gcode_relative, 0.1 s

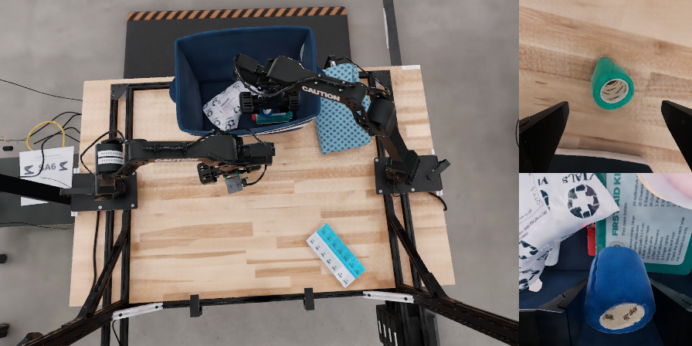R 211 -43 112, 0 14 -99, 6 -99 -14, 46. L 26 76 99, -1 3 -100, -22 98 3, 75. Camera -167 -6 1041, 19 -1 -98, -6 -100 0

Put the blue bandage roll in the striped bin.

T1 G91 G1 X0.0 Y0.0 Z0.0 A0.0 B0.0 C0.0 S8.0
T2 G91 G1 X0.0 Y0.0 Z0.0 A0.0 B0.0 C0.0 S74.1
